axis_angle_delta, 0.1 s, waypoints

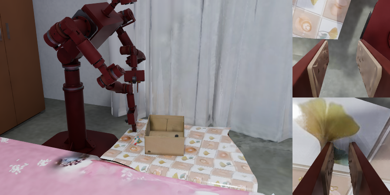R 264 -43 14, 9 3 -100, -24 97 1, 14. L 193 151 211, 12 -23 -97, -94 -33 -4, 27. Camera 959 -1740 905, -32 88 -34, 94 34 0

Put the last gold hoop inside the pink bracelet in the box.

right position: 0.1 0.1 0.2; rotation: 0.22 -0.93 -0.30 0.5; gripper: 0.8
left position: 0.0 0.0 0.0; rotation: -0.28 0.60 0.75 0.8; gripper: 2.6
